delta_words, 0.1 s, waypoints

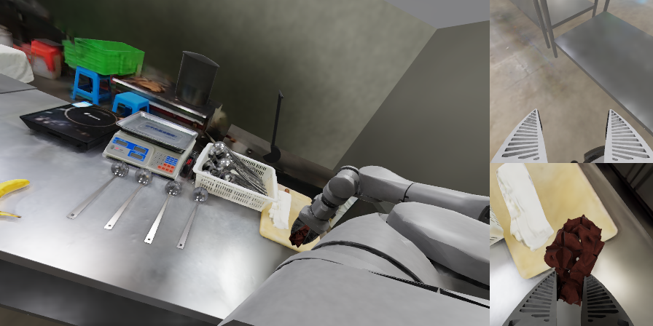R 443 521 533, 15 97 20, 80 1 -60, 46. L -459 833 108, -37 86 36, 71 1 70, 119. Base. Head -48 39. Camera 636, 19 47 86, 93 -37 0

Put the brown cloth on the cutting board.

R right 52 up 2 away 55 tipaway 3 ccw 3 tipright 2 close 40 L up 1 tipaway 0 B500500500 E500499
